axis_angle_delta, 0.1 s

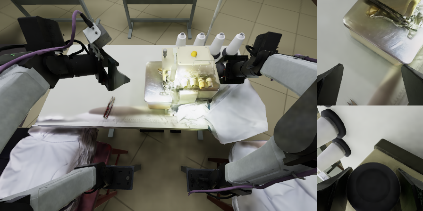R 464 -263 85, 58 11 -80, -81 -2 -59, 65. L 353 146 211, 52 -74 -43, -81 -59 3, 86. Camera 68 -3 554, 41 3 -91, 3 -100 -2

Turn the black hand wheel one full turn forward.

right position: -0.4 0.0 -0.2; rotation: 0.03 1.00 0.00 14.2; gripper: 2.4
left position: 0.0 0.0 0.0; rotation: -0.03 -0.93 -0.36 0.1; gripper: 8.7
